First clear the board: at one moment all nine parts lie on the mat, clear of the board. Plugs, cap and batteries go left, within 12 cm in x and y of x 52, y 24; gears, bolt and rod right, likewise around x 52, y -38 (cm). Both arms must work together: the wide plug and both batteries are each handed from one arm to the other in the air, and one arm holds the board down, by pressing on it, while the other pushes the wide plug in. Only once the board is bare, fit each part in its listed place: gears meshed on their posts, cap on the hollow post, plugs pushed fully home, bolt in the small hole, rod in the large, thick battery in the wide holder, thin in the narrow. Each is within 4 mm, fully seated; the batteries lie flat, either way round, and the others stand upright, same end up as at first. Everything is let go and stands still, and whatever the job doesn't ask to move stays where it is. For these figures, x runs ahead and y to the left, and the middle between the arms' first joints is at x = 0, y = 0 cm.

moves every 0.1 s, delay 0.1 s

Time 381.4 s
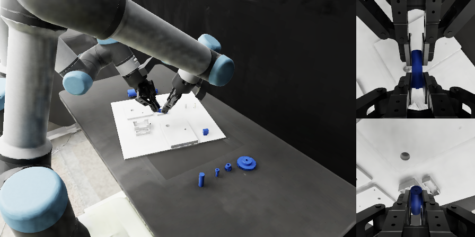C535 R486637459451587511477500403013 L479636461550586488476500403013

R500500500500500500515
R500500500500500500515
R500500500500500500507
R502497500
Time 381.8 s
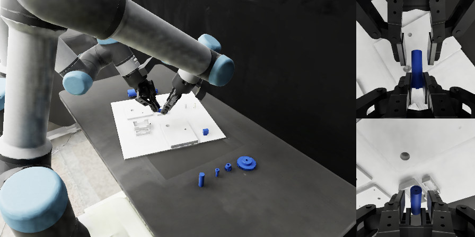C535 R486637459451587511477500403028 L479636461550586488476500403013

R504493499
R509485498
R513479497
R515476497
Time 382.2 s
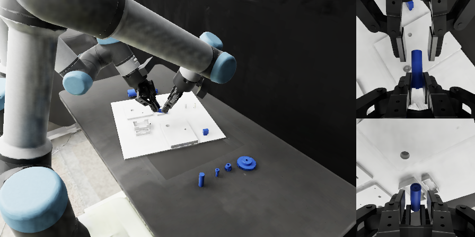C535 R488633459451586511477499403028 L479636461550586488476500403013

R514477497
R509485498
R505492499
R502498500
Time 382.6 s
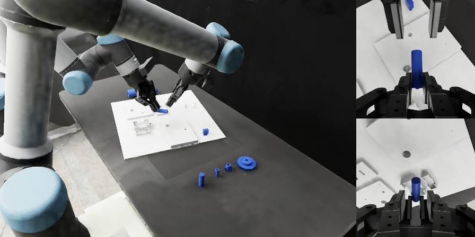C535 R491628458451586511477499403028 L479636461550586488476500403013

R502498500
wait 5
L496502509500498500490
L486507533500493500490
L469514564500486500490
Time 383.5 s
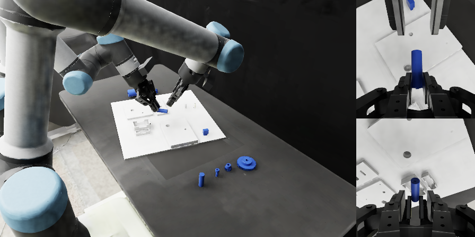C535 R492628458451587511477500403028 L476638468550586491481500402013

L450520590500480501490
L431523601500477501490
L417524600500475500490
L409523588500475500490
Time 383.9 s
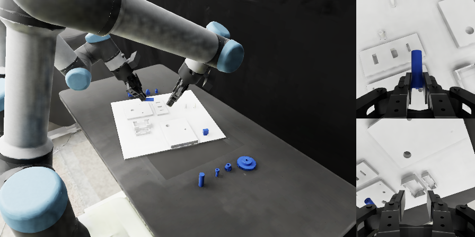C535 R492628458451587511477500403028 L451645503551586506510501401013

L412520570500477500490
L425515550500482501490
L450509529500489500490
L476504512500495500490
